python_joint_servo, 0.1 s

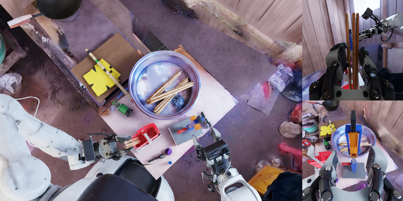R joints -85 -56 93 -131 -33 -27 52, 397 -113 324, 56 79 -26, 82 -58 0, 62. L joints 38 -29 30 -121 42 41 74, 234 90 311, 57 -66 49, -71 -70 -11, 23. Camera 236 -1 1176, 19 12 -97, 51 -86 0
right.servo_j([-1.492, -0.984, 1.614, -2.279, -0.578, -0.479, 0.901])
right.gripper.move(0.062)
left.servo_j([0.656, -0.510, 0.520, -2.109, 0.740, 0.715, 1.295])
left.gripper.move(0.023)

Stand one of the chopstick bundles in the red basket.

right.gripper.move(0.063)
left.servo_j([0.658, -0.510, 0.517, -2.103, 0.739, 0.713, 1.297])
left.gripper.move(0.000)
